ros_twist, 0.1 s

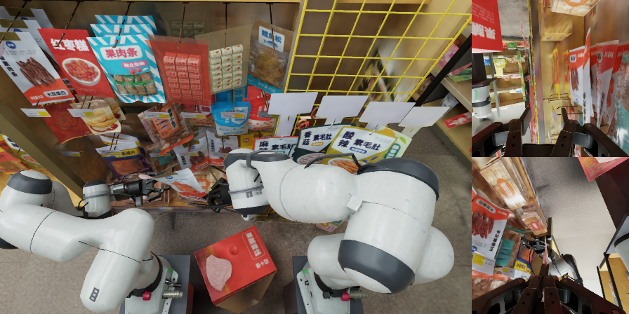R 254 118 713, 17 72 -67, -98 21 -3, 1. L 406 318 510, 20 -98 4, 98 20 3, 50. Camera -152 18 1682, 51 -1 -86, 0 -100 1

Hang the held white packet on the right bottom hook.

right_twist: {linear: {x: -0.004, y: 0.006, z: 0.000}, angular: {x: 0.03, y: 0.02, z: 0.10}}
right_gripper: {position: 0.000}
left_twist: {linear: {x: -0.054, y: 0.001, z: 0.091}, angular: {x: -0.03, y: 0.00, z: -0.28}}
left_gripper: {position: 0.050}
